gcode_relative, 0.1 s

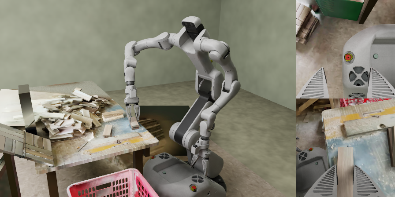R 415 -108 42, 17 39 -91, 92 -39 0, 44. L 120 252 -289, 14 0 -99, 0 -100 0, 119. Base. Camera 1386 1401 854, -55 -76 -34, -81 59 0

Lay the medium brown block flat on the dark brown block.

T1 G91 G1 X0.0 Y0.0 Z0.0 A0.0 B0.0 C0.0 S39.8
T2 G91 G1 X0.0 Y0.0 Z0.0 A0.0 B0.0 C0.0 S119.2
